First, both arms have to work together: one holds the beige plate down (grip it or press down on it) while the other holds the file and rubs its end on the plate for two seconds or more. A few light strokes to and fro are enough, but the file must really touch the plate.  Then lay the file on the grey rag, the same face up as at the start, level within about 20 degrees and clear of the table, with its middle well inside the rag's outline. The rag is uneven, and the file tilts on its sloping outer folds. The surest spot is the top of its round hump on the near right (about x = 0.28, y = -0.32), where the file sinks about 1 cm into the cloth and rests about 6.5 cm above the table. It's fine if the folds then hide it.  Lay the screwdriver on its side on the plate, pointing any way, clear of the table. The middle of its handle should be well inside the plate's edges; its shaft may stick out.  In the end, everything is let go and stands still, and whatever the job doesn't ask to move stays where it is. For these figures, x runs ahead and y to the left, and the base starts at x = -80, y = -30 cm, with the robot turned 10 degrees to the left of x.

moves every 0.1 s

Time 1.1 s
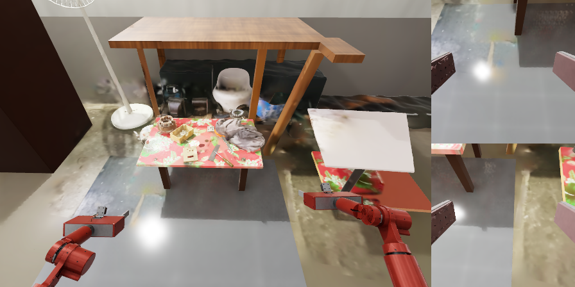C541 R599678375498569572600501502094e604636253 L398689362499567574600502499094e394638236 E500541

R498500497499500500460 L506499496500502500460 B500500497
R500502493497501500460 L513499492500504500460
R497502488495502500475 L524498485499508500460
R494501483494503500493 L534497479499511500460
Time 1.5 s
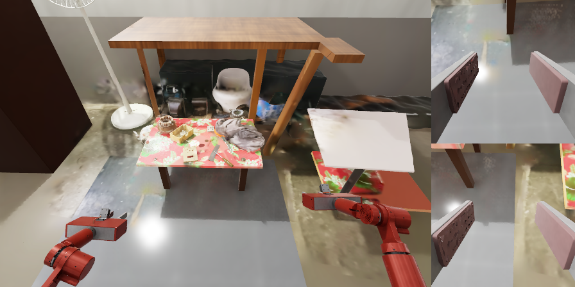C541 R596677372499572569600501500056e602636253 L405688358505567574600502491039e392638233 E500541

R490501478491504501500 L542496473499513501460
R487501474489505501500 L548496469499515501470
R484500471488505501500 L549496468498515500486
R482500468488505501500 L550496468498515500500
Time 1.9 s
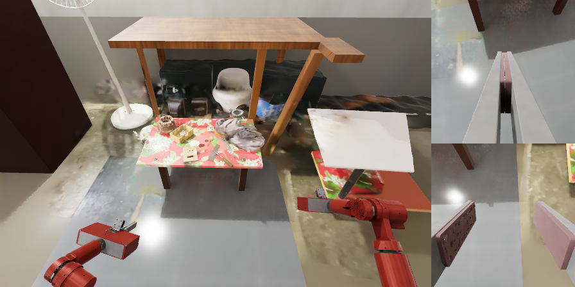C541 R589677361502583556600503492054e595636254 L426686345521569570595503469000e390637227 E500541

R483500468487505501500 L550495469499516500500
R482500468487505502500 L549495469499516501500
R482500468487506502500 L549495469498515501500
R482500468487506501500 L549495469498515500500
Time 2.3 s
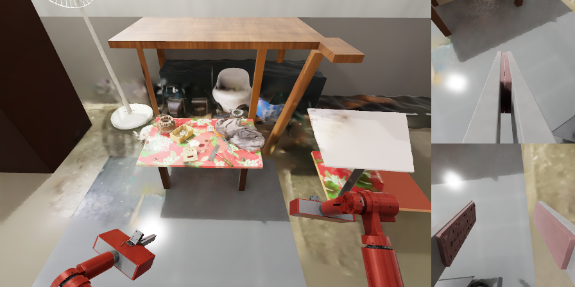C541 R580677347503592539599504484054e587635257 L447684332535571561585503448000e389637225 E500541

R482499468488505501500 L549494469499515500500e494500505
R482500467487505502500 L550494469499515500500e496501508
R482500469487505501500 L548495469499516500500
R482499469488505501500 L548494469499516500500
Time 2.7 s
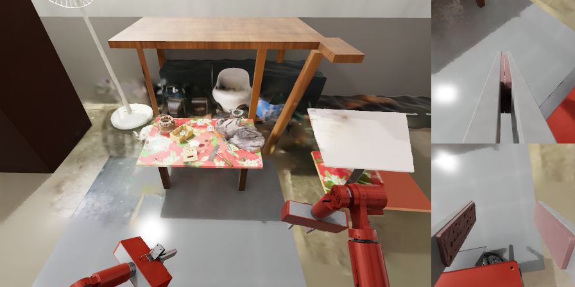C541 R572675336502597524597503477054e580633260 L465683320546572551572502431000e388637228 E500541

R484499471489505501500 L550494468498515500500
R486500474489505501500 L550493469498515500500
R488500478491504501500e500498506 L546493472499514500500
R491500481492503501500e504499505 L541494475499513500500
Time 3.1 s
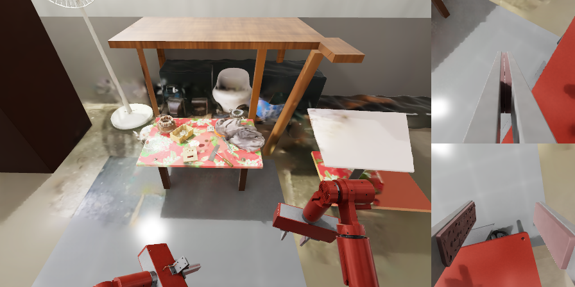C541 R562674324500600508595502470054e575631262 L488679306557573537553501415000e395639233 E500541

R494500484494502500500 L533495479499510500500e524502498
R495501487495502500500 L528496483500508500500e526501492
R498501490496502500500 L520497487499505499500
R500501493497502500500 L512497492499503499500
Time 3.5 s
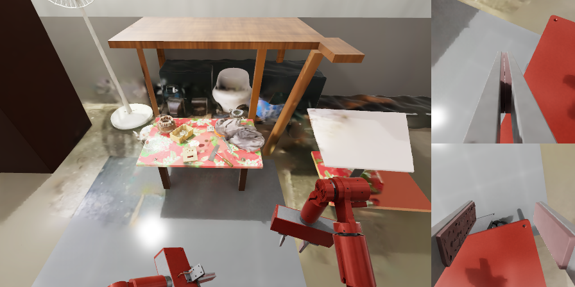C541 R560674320500600501595501467054e574631263 L498678300561574530544500410000e403639233 E500541

R502502496e509502502 L506498496e510499494
R503502498e510502502 L503499498e508499492
R504502498 L501500498
R504502498
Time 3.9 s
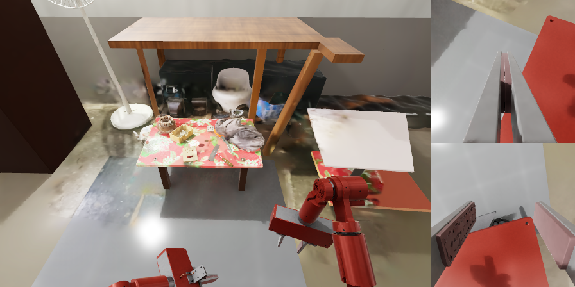C541 R558674320499600501594502467054e575631264 L499678300561574529543500410000e405639232 E500541

R504502498 L501499498
R503501499 L501499498
hold
hold
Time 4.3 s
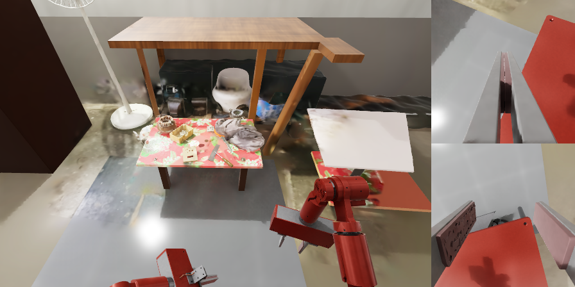C541 R559674320499600500594501467054e575631264 L499678299561574529543500410000e405639232 E500541

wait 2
B505502500
B509504500
B514506500
B517507500
B518507500
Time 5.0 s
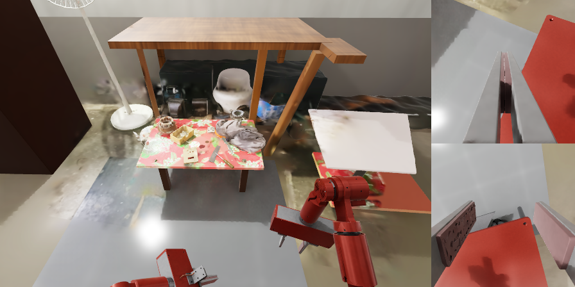C541 R560674319499600500594501467054e576631264 L499678299561574529543500410000e405639232 E500541

B518507500
B518507500
B517507500
B517507500
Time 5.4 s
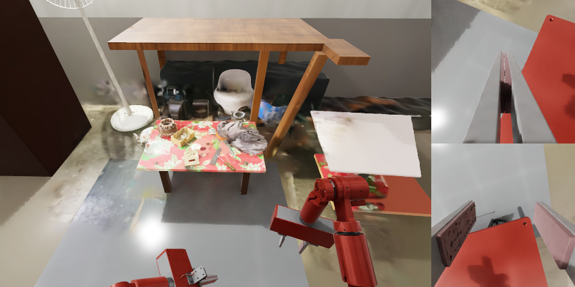C541 R560674319499600500594501467054e576631264 L499678299561574529543500410000e405639232 E500541

B517507500
B518507500
B518507500
B518507500
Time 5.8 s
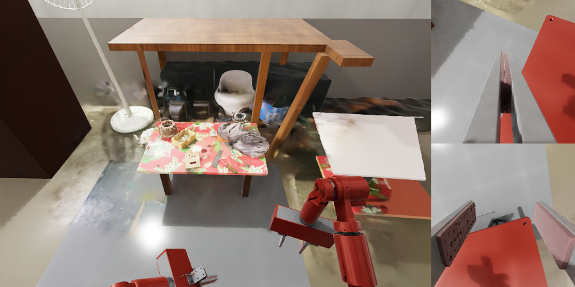C541 R560674319499600500594501467054e576631264 L499678299561574529543500410000e405639232 E500541

B518507500
B518507500
B518507500
B518507500
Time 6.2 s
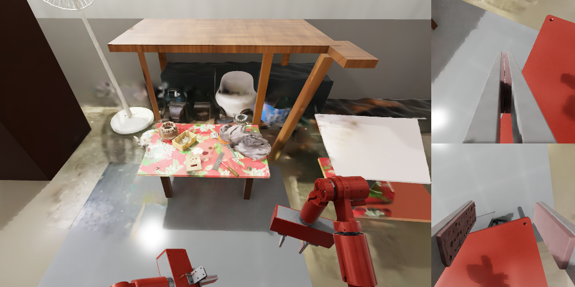C541 R560674319499600500594501467054e576631264 L499678299561574529543500410000e405639231 E500541

B517507500
B517507500
B517507500
B518507500
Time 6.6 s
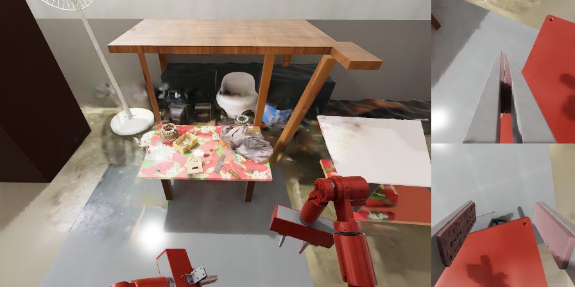C541 R560674319499600500594501467054e576631264 L499678299561574529543500410000e405639232 E500541

B518507500
B518507500
B518507500
B517507500
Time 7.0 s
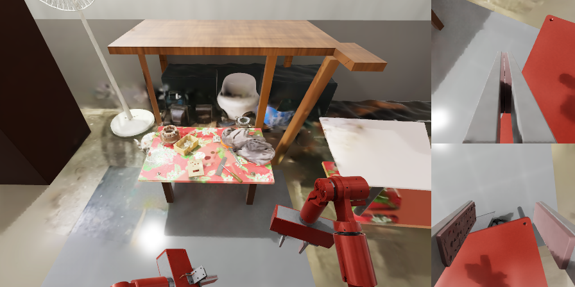C541 R560674319499600500594501467054e576631264 L499678299561574529543500410000e405639231 E500541

B517507500
B517507500
B518507500
B518507500
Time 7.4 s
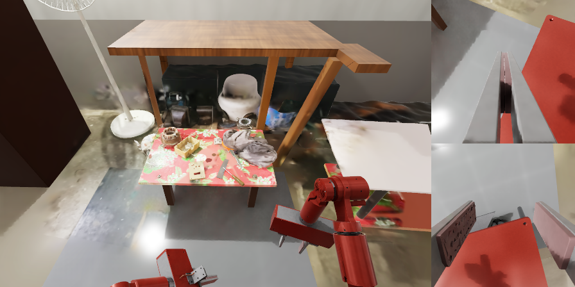C541 R560674319499600500594501467054e576631264 L499678299561574529543500410000e405639232 E500541

B518507500
B518507500
B518507500
B518507500
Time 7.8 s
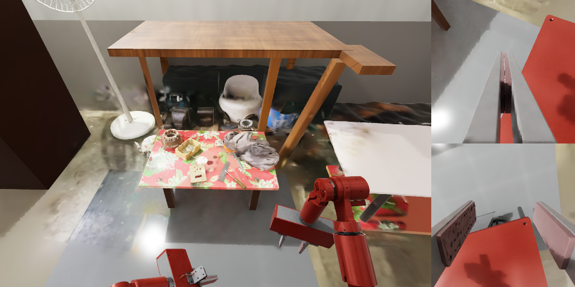C541 R560674319499600500594501467054e575631264 L499678299561574529543500410000e405639232 E500541

B518508500
B517508500
B517508500
B517507500
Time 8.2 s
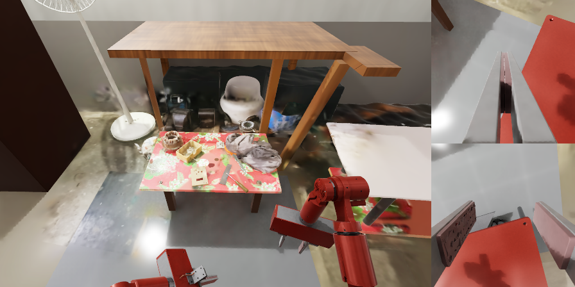C541 R560674319499600500594501467054e576631264 L499678299561574529543500410000e405639232 E500541

B518507500
B518507500
B518507500
B518507500
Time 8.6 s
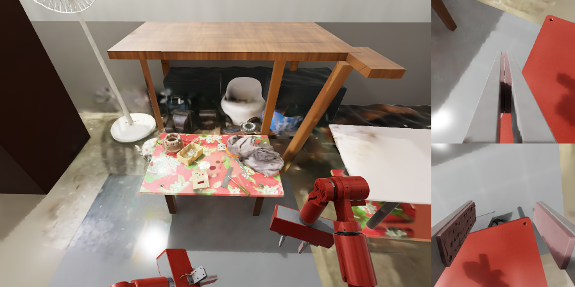C541 R560674319499600500594501467054e575631264 L499678299561574529543500410000e405639232 E500541

B517507500
B517507500
B517507500
B518507500
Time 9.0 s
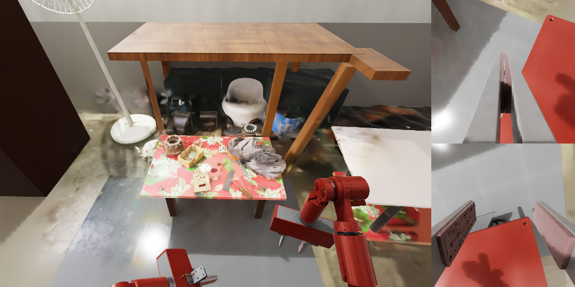C541 R560674319499600500594501467054e576631264 L499678299561574529543500410000e405639232 E500541

B518507500
B518507500
B518507500
B518507500
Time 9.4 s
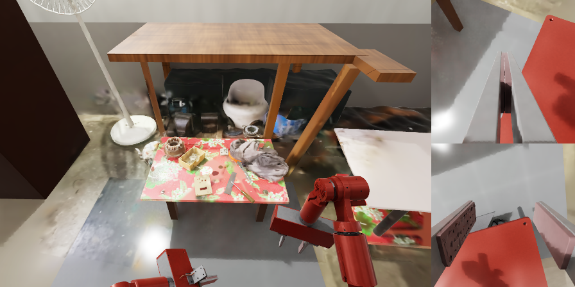C541 R560674319499600500594501467054e575631264 L499678299561574529543500410000e405639232 E500541

B518507500
B517507500
B517507500
B517507500
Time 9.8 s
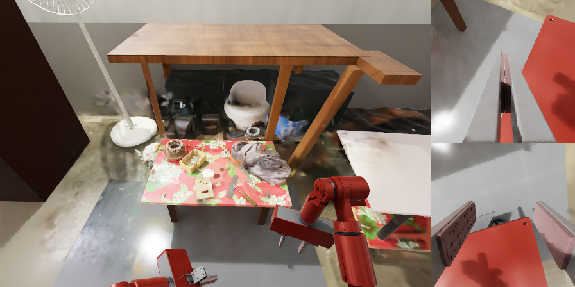C541 R560674319499600500594501467054e575631264 L499678299561574529543500410000e405639232 E500541

B518507500
B518507500
B518507500
B518507500
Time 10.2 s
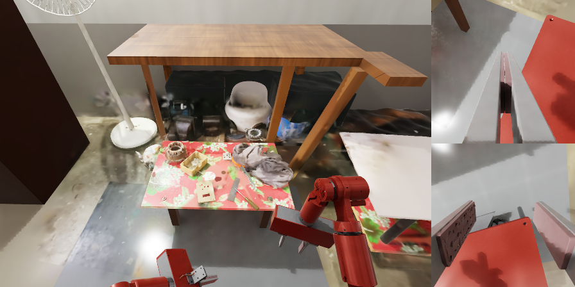C541 R560674319499600500594501467054e576631264 L499678299561574529543500410000e405639232 E500541

B518507500
B518507500
B518507500
B517507500
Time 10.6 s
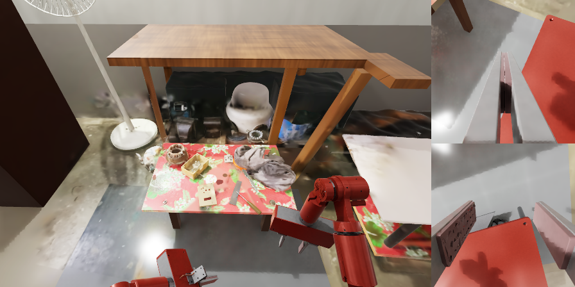C541 R560674319499600500594501467054e576631264 L499678299561574529543500410000e405639232 E500541

B517507500
B517507500
B518507500
B518507500
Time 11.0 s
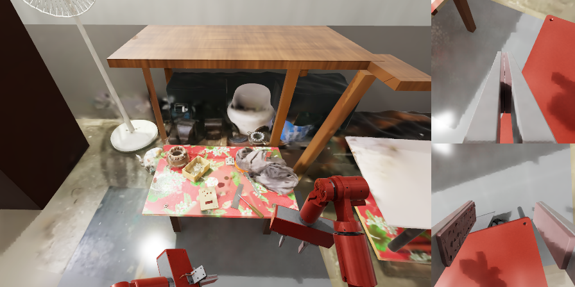C541 R560674319499600500594501467054e575631264 L499678299561574529543500410000e405639232 E500541

B518507500
B518508500
B518508500
B518507500
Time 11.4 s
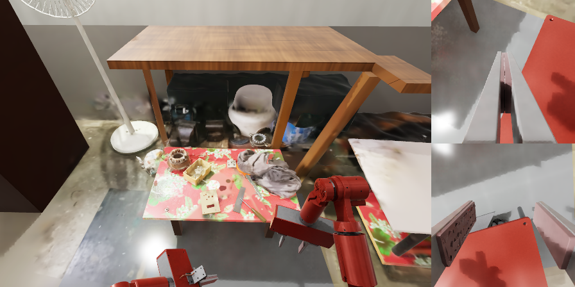C541 R560674319499600500594501467054e576631264 L499678299561574529543500410000e405639231 E500541

B518507500
B517507500
B517507500
B517507500
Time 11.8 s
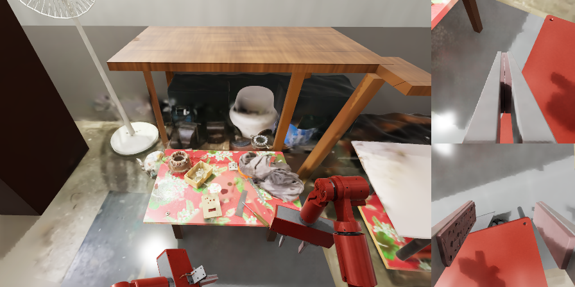C541 R560674319499600500594501467054e576631264 L499678299561574529543500410000e405639232 E500541

B518507500
B518507500
B518507500
B518507500
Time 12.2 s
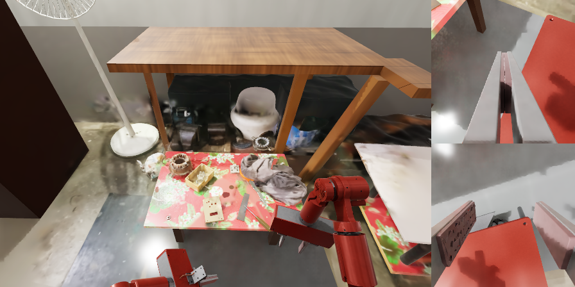C541 R560674319499600500594501467054e576631264 L499678299561574529543500410000e405639232 E500541

B517507500
B517507500
B517507500
B518507500
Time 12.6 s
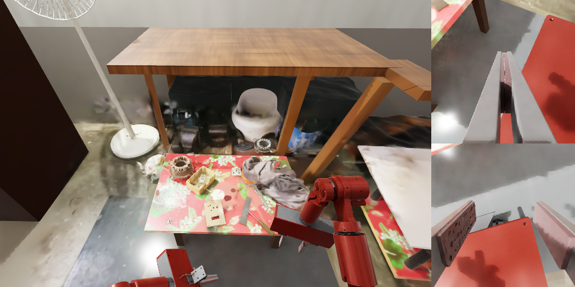C541 R560674319499600500594501467054e576631264 L499678299561574529543500410000e405639232 E500541

B518507500
B518507500
B518507500
B518507500
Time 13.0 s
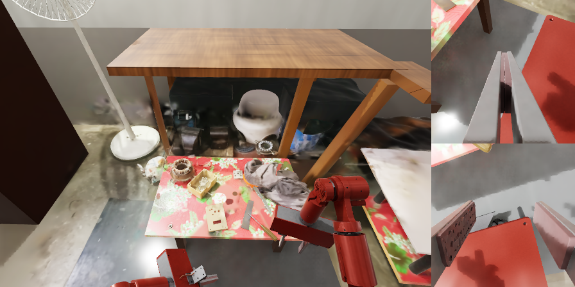C541 R560674319499600500594501467054e576631264 L499678299561574529543500410000e405639232 E500541

B517507500
B517507500
B517507500
B518507500
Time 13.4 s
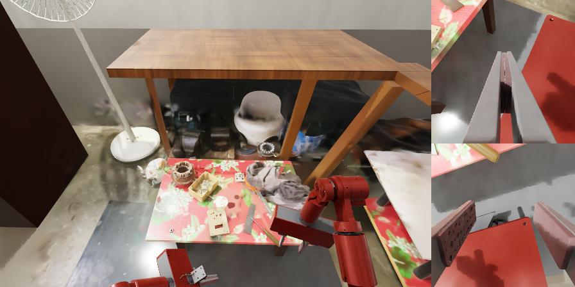C541 R560674319499600500594501467054e575631264 L499678299561574529543500410000e405639232 E500541

B518507500
B518508500
B518508500
B518507500
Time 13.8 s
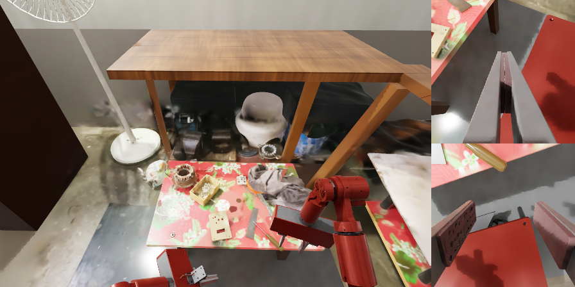C541 R560674319499600500594501467054e576631264 L499678299561574529543500410000e405639232 E500541

B518507500
B517507500
B517507500
B517507500
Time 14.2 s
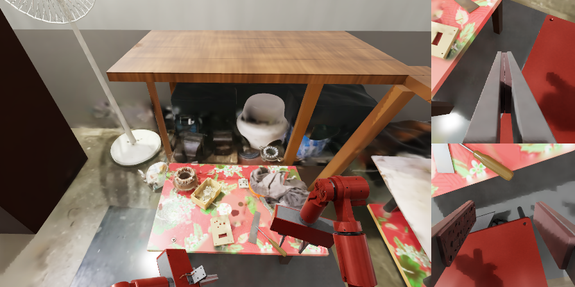C541 R560674319499600500594501467054e576631264 L499678299561574529543500410000e405639232 E500541

B518507500
B518507500
B518507500
B518507500
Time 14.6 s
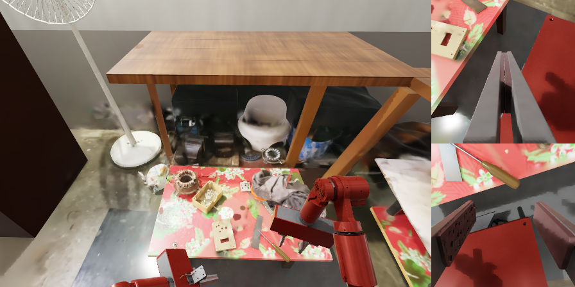C541 R560674319499600500594501467054e576631264 L499678299561574529543500410000e405639231 E500541

B517507500
B517507500
B517507500
B518507500
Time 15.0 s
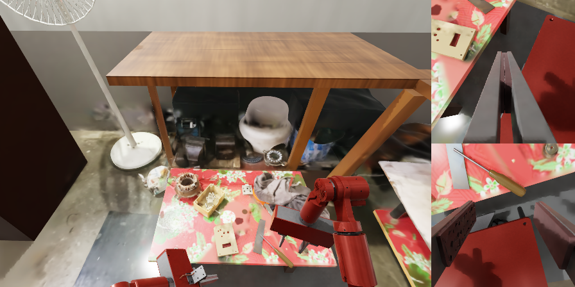C541 R560674319499600500594501467054e576631264 L499678299561574529543500410000e405639232 E500541

B518507500
B518507500
B518507500
B518507500
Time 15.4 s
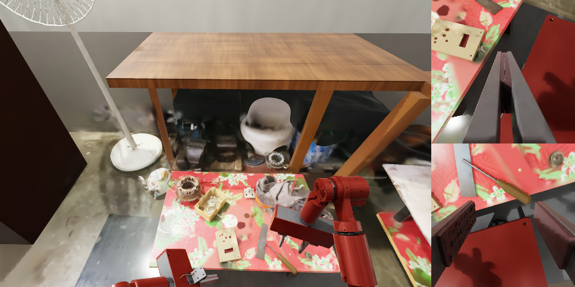C541 R560674319499600500594501467054e575631264 L499678299561574529543500410000e405639232 E500541

B518507500
B517507500
B517507500
B517507500
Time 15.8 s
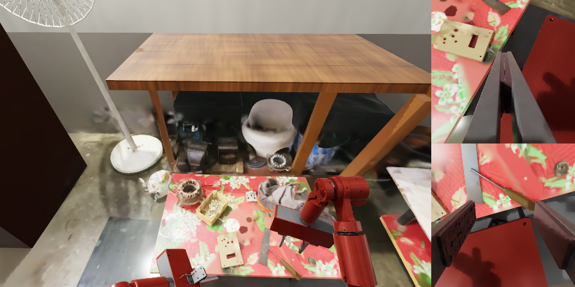C541 R560674319499600500594501467054e576631264 L499678299561574529543500410000e405639232 E500541

B518507500
B518507500
B518507500
B518507500
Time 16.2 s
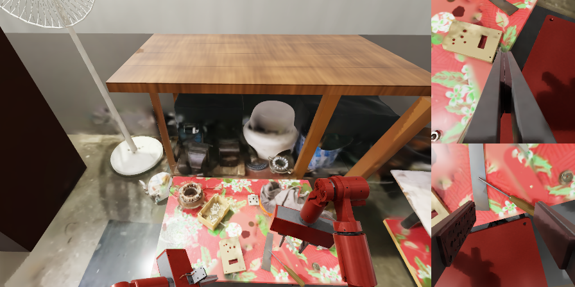C541 R560674319499600500594501467054e575631264 L499678299561574529543500410000e405639232 E500541

B518507500
B518508500
B517508500
B517508500
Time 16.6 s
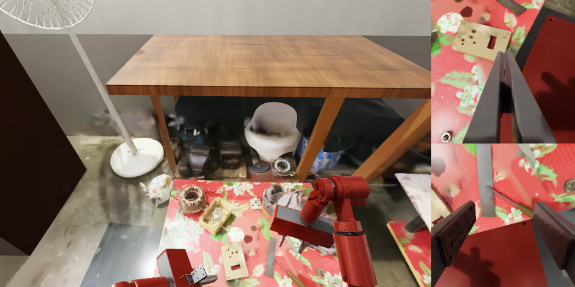C541 R560674319499600500594501467054e576631264 L499678299561574529543500410000e405639232 E500541

B517507500
B518507500
B518507500
B518507500
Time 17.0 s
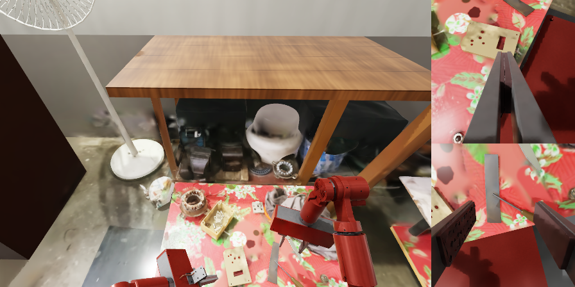C541 R560674319499600500594501467054e576631264 L499678299561574529543500410000e405639231 E500541

B518507500
B517507500
B517507500
B517507500
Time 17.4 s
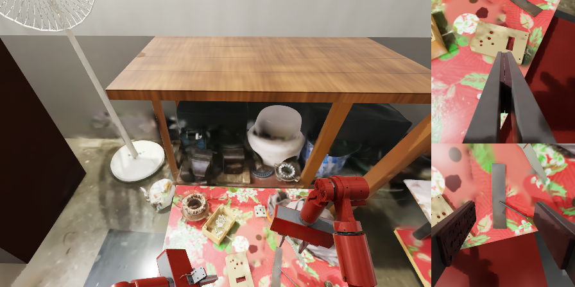C541 R560674319499600500594501467054e576631264 L499678299561574529543500410000e405639232 E500541

B518507500
B518507500
B513505500
B508503500
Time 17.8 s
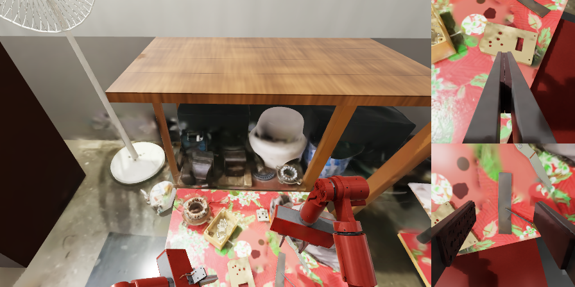C541 R560674319499600500594501467054e576631264 L499678299561574529543500410000e405639232 E500541

hold
hold
hold
hold
E429581
